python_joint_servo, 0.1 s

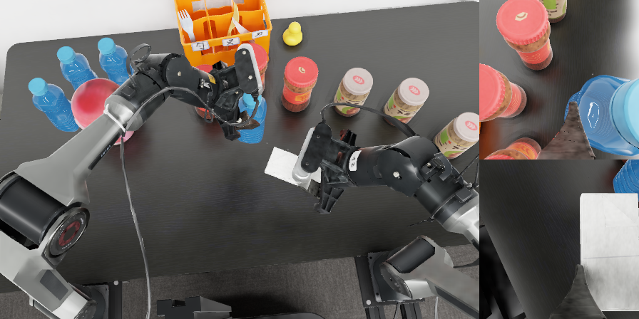R joints 29 56 -41 18 53 -42, 171 -142 174, 25 43 -87, 88 -47 3, 49. L joints -37 104 -86 -33 53 62, 308 -51 172, 5 -58 -82, -100 -7 -2, 54. Camera -46 -5 895, 34 -2 -94, -11 -99 -1
right.servo_j([0.510, 0.982, -0.714, 0.322, 0.923, -0.726])
right.gripper.move(0.049)
left.servo_j([-0.645, 1.812, -1.510, -0.571, 0.918, 1.075])
left.gripper.move(0.054)

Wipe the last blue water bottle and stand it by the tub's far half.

right.servo_j([0.345, 1.257, -1.055, 0.370, 1.100, -0.907])
right.gripper.move(0.034)
left.servo_j([-0.528, 1.766, -1.456, -0.660, 1.076, 1.325])
left.gripper.move(0.038)
